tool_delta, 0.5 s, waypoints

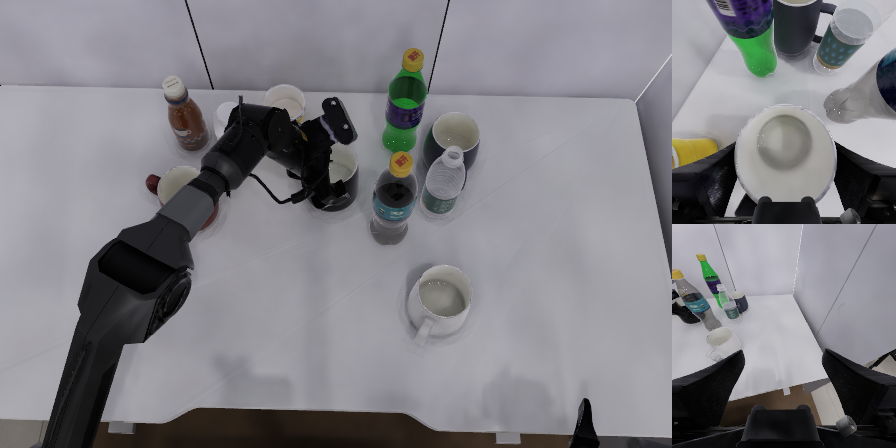R 326 695 68, 24 49 84, 97 -7 -23, 100. L -9 875 473, 42 89 16, 39 -2 -92, 91. Camera 947, 0 92 40, 100 0 0

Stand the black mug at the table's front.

L513497480502503502460
